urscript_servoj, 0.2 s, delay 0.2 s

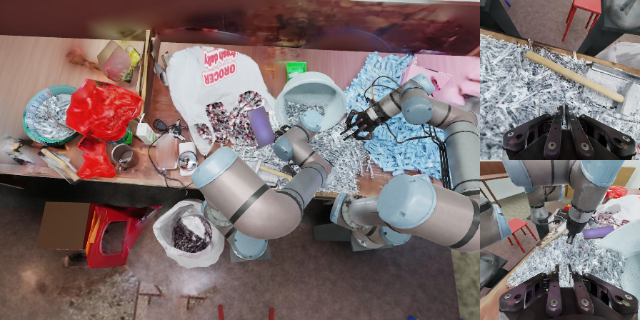R joints 62 -94 120 -83 -64 34, 362 -160 163, -23 60 -76, 93 36 0, 20. L joints 39 -84 130 -125 -91 -52, 330 48 24, -13 13 -98, -3 99 14, 6. Camera 10 283 1208, 27 -2 -96, -9 -100 0
servoj([1.0839, -1.6386, 2.0860, -1.4459, -1.1232, 0.5980]) # right
rq_move(196) # right
servoj([0.6845, -1.4658, 2.2744, -2.1900, -1.5936, -0.9140]) # left
rq_move(237) # left

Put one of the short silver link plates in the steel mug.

rq_move(197) # right
servoj([0.7047, -1.6036, 2.2273, -2.0050, -1.5905, -0.8948]) # left
rq_move(243) # left
